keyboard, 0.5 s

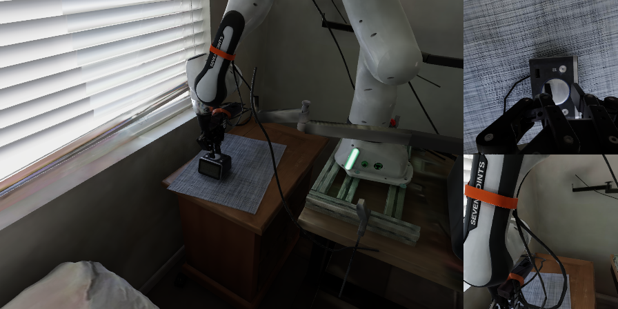R -60 594 891, 13 99 -10, -57 -1 -82, 31. Camera 685, 0 56 83, 100 0 0

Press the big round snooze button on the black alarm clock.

> d10 r49 s7 z56
